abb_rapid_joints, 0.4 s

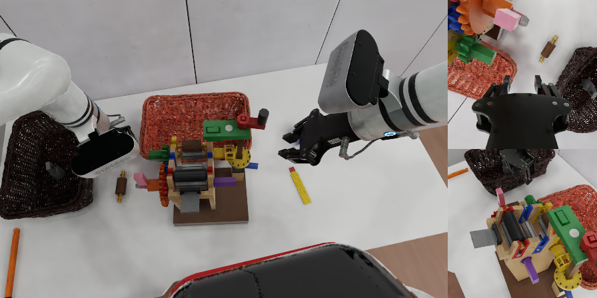R joints 45 77 -78 -118 -93 -106 186, 318 -120 339, 27 46 -85, 86 -51 0, 25. L joints -70 -74 134 63 94 77 -55, 449 192 202, 16 -7 -98, -25 96 -11, 39. Camera 112 38 792, 44 -10 -89, -21 -98 0
T_ROB_R: MoveAbsJ [44.6,76.6,-78.2,-118.1,-92.8,-105.6,186.3], vmax, fine, tool0;
T_ROB_R: g_MoveTo 24.7;
T_ROB_L: MoveAbsJ [-69.8,-74.4,133.7,63.0,93.6,77.2,-54.8], vmax, fine, tool0;
T_ROB_L: g_MoveTo 38.6;

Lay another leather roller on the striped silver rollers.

T_ROB_R: g_MoveTo 25.5;
T_ROB_L: MoveAbsJ [-64.5,-76.3,138.8,68.3,101.1,70.5,-49.0], vmax, fine, tool0;
T_ROB_L: g_MoveTo 38.9;
